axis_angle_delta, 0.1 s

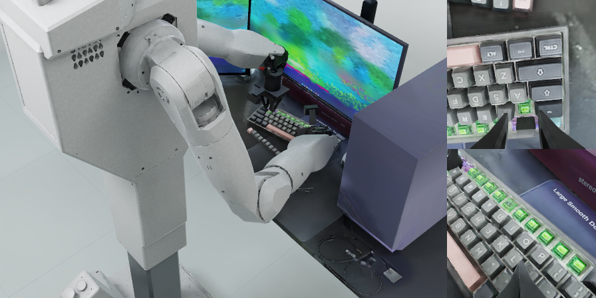R 613 -45 37, 42 66 -63, 84 -54 0, 0. L 606 129 49, -5 -1 -100, -9 100 -1, 28. Base. Camera -638 -1107 1563, 46 55 -70, 77 -64 0

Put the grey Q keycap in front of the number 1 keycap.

right position: -0.2 0.1 -0.9; rotation: -0.73 0.35 -0.58 2.3
left position: 0.7 0.3 0.3; rotation: 0.03 -0.68 0.73 0.7; gripper: 2.9
